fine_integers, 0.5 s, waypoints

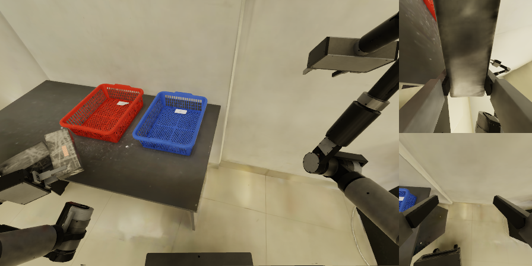R 657 -392 1084, 66 -12 -74, -18 -98 0, 82. L 459 481 814, 57 -82 -6, -16 -19 97, 31. Base. Camera 145 1 1369, 67 0 -75, -1 -100 0
65745,-39183,108376,28653,-2573,10962,8161,45931,48114,81420,16459,3021,6462,3109,0,0,0

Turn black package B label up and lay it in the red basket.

65751,-39183,108379,28664,-2579,10971,8200,54493,50761,87548,18985,-2546,10298,0,-3,0,-6
